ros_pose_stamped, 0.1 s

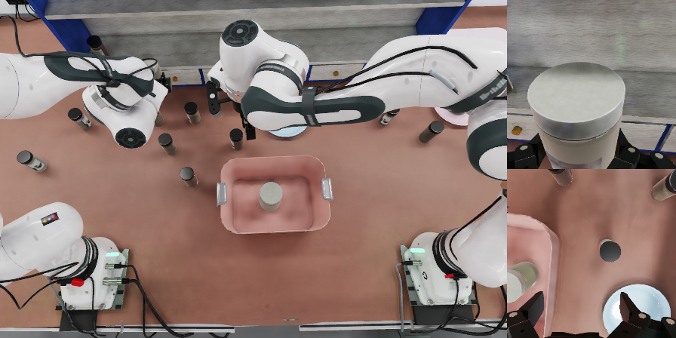R 351 43 229, -2 -1 -100, 99 15 -2, 86. L 559 353 180, 88 8 -48, 9 -100 0, 71. Camera -88 27 1045, 35 0 -94, -1 -100 -1
right_pose: {position: {x: 0.3510, y: 0.0427, z: 0.2294}, orientation: {x: -0.653, y: -0.757, z: 0.010, w: 0.005}}
right_gripper: {position: 0.0858}
left_pose: {position: {x: 0.5590, y: 0.3533, z: 0.1798}, orientation: {x: -0.858, y: -0.038, z: -0.512, w: 0.025}}
left_gripper: {position: 0.0709}

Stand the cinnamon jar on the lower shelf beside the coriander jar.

right_pose: {position: {x: 0.3326, y: 0.0319, z: 0.2272}, orientation: {x: -0.713, y: -0.701, z: 0.001, w: -0.004}}
right_gripper: {position: 0.0861}
left_pose: {position: {x: 0.5752, y: 0.3938, z: 0.1913}, orientation: {x: -0.851, y: -0.046, z: -0.522, w: 0.029}}
left_gripper: {position: 0.0303}
